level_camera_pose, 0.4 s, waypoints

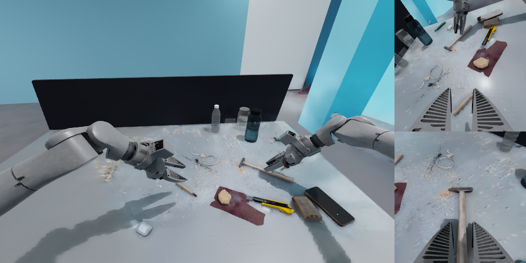R 354 563 604, -49 82 30, 52 0 85, 43. L -62 465 462, 58 73 36, 17 33 -93, 48. Base. Camera 607, 0 51 86, 100 1 0
R589641401451582530552500585043 L485616366558573536517533407048 B500500500

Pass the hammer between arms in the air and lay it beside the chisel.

R589641401452582530553500585044 L487617367558575532509533406048
